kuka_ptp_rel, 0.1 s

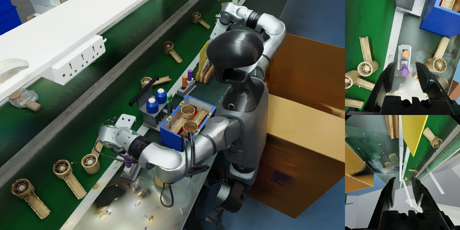R joints -73 -123 55 1 -6 -6 75, 225 -429 257, 28 -54 -79, 95 7 29, 32. L joints -86 92 -70 8 -35 21 -80, 277 237 132, 8 -42 -91, -98 -21 1, 43. Camera -78 568 801, 33 -59 -74, -87 -48 0

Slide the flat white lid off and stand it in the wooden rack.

R: PTP_REL {A1 -0.18, A2 -0.02, A3 0.02, A4 0.18, A5 0.35, A6 -0.15, A7 -0.14}
R: GRIP(32.1)
L: GRIP(43.3)
